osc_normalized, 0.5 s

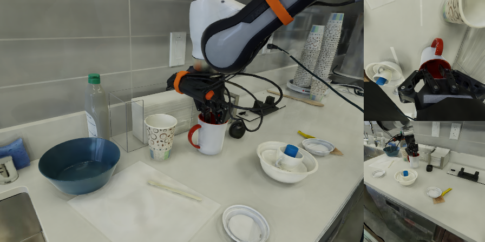R 620 -1 86, 0 -24 -97, 100 -1 0, 43. Camera 221 490 396, 66 -61 -44, -65 -76 6

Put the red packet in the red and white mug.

[0.003, 0.001, -0.001, 0.000, 0.000, 0.000, 0.03]
